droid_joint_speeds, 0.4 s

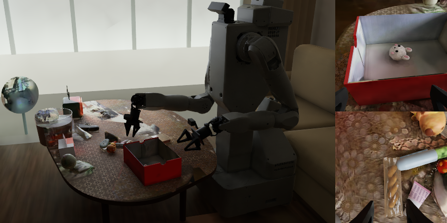R joints -9 -2 -1 90 52 -36 75, 613 -143 56, 35 44 -83, 78 -62 0, 35. L joints -31 3 2 -125 4 27 0, 438 248 138, 92 2 -40, 2 -100 1, 90. Camera 1034 1712 892, -31 -89 -34, -94 33 0

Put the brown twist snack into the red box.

[-0.05, 0.05, 0.02, -0.24, -0.03, 0.14, -0.16, 0.63, 0.00, 0.00, 0.00, 0.00, 0.00, 0.00, 0.00, 0.01]
